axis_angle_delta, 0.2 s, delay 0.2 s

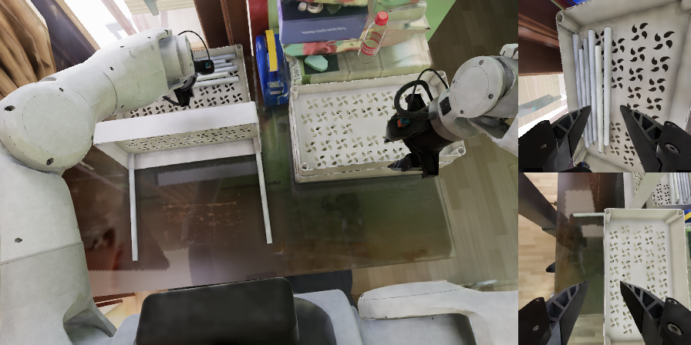R 287 -307 229, 1 26 -97, 100 -2 0, 47. L 589 118 74, 34 3 -94, -94 -2 -34, 47. Camera 96 -49 892, 27 1 -96, -11 -99 -4

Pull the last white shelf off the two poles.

right position: 0.0 0.0 0.0; gripper: 4.8
left position: 0.8 1.1 0.9; rotation: 0.49 -0.62 -0.62 3.9; gripper: 4.8
